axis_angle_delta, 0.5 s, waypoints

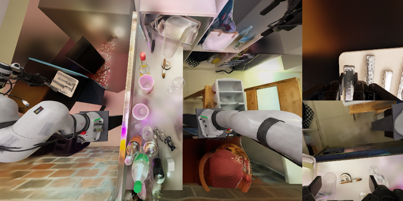R 376 -412 637, 2 10 -100, -98 17 0, 90. L 361 1030 71, -9 -16 -98, 90 -44 -1, 21. Camera 58 22 905, 13 -3 -99, -2 -100 3

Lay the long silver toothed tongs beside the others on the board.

right position: 0.0 0.0 0.0; rotation: 0.43 0.24 0.87 0.4
left position: 0.1 0.0 -0.2; rotation: -0.72 0.03 -0.70 0.6; gripper: 0.0
